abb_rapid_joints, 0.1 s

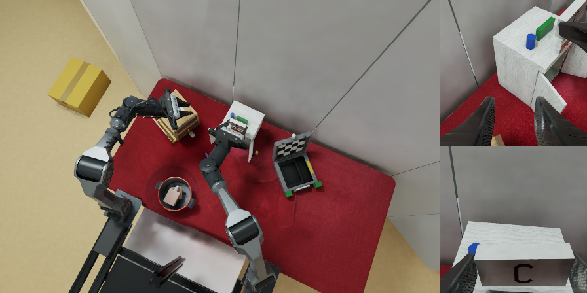R joints 54 122 -89 91 -55 -77, 469 5 235, 95 -9 -30, -5 -99 13, 67. L joints 11 100 -73 -70 55 99, 444 201 267, 54 -68 -50, -79 -62 -1, 29. Camera 99 -110 1290, 24 13 -96, 42 -91 -1
T_ROB_R: MoveAbsJ [53.7,122.1,-89.5,90.9,-54.8,-77.1], vmax, fine, tool0;
T_ROB_R: g_MoveTo 67.5;
T_ROB_L: MoveAbsJ [11.5,100.2,-72.8,-70.0,55.3,99.3], vmax, fine, tool0;
T_ROB_L: g_MoveTo 29.4;

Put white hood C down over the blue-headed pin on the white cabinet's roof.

T_ROB_R: g_MoveTo 56.3;
T_ROB_L: MoveAbsJ [11.4,99.6,-73.1,-69.6,55.6,98.9], vmax, fine, tool0;
T_ROB_L: g_MoveTo 30.4;
